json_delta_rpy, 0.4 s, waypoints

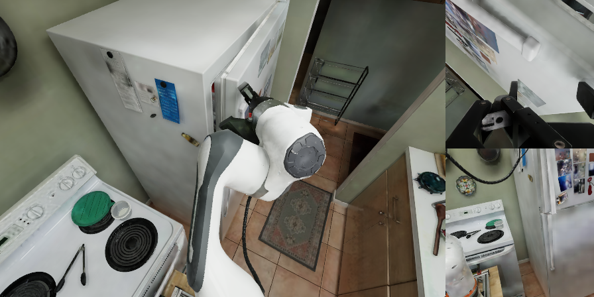R 109 -541 681, 45 -81 -38, 67 3 74, 68. Camera -2 -45 1056, 24 -59 -77, -93 -38 1

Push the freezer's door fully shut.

{"arm": {"position": {"x": 28.3, "y": -5.7, "z": -2.0}, "rotation": {"roll": 0.6, "pitch": -1.7, "yaw": -1.7}, "grip": 0.78}}
